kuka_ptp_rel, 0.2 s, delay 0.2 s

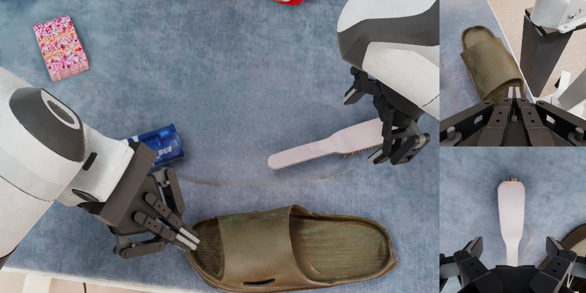R joints 11 9 -9 -144 30 142 -3, 427 -196 73, -13 28 -95, -91 -41 0, 85. L joints -36 -3 19 -164 -72 129 111, 242 31 93, -25 -70 -67, -94 34 0, 1. Camera 84 -33 857, 35 4 -94, 11 -99 0

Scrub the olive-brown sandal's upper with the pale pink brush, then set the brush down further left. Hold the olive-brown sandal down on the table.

L: PTP_REL {A1 0.00, A2 0.05, A3 -0.03, A4 0.00, A5 -0.02, A6 0.04, A7 -0.07}
L: GRIP(0.4)
